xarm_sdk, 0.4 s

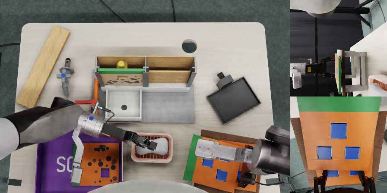R 199 -259 128, 0 0 -100, 97 -26 0, 68. L 257 -15 128, -33 -94 -10, 3 10 -99, 29. Camera 145 -1 1092, 25 0 -97, -1 -100 0
right.set_servo_cartesian([199.4, -259.2, 127.9, 179.9, 0.0, 75.2])
right.set_gripper_position(831)
left.set_servo_cartesian([256.7, -15.5, 128.4, -96.0, -0.5, 160.9])
left.set_gripper_position(359)

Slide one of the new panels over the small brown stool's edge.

right.set_servo_cartesian([199.5, -259.3, 127.9, 179.8, 0.0, 75.1])
right.set_gripper_position(849)
left.set_servo_cartesian([251.8, -69.4, 121.9, -93.0, 0.1, 158.9])
left.set_gripper_position(371)
